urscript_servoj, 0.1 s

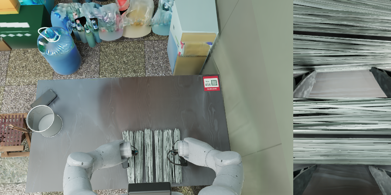R joints -57 -61 -10 -52 12 24 24, 257 -211 16, 0 -1 -100, 100 -4 0, 82. L joints 54 -72 16 -51 -25 33 -18, 259 129 16, 0 1 -100, -99 -12 0, 82. Camera 65 9 1571, 34 -1 -94, -4 -100 0
servoj([-0.9931, -1.0715, -0.1792, -0.9143, 0.2098, 0.4262, 0.4102]) # right
rq_move(2) # right
servoj([0.9456, -1.2539, 0.2811, -0.8865, -0.4326, 0.5796, -0.3118]) # left
rq_move(3) # left

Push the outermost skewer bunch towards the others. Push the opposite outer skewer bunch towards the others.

servoj([-0.9963, -1.0755, -0.1761, -0.9201, 0.2137, 0.4259, 0.4095]) # right
rq_move(0) # right
servoj([0.9495, -1.2586, 0.2763, -0.8885, -0.4376, 0.5805, -0.3107]) # left
rq_move(1) # left
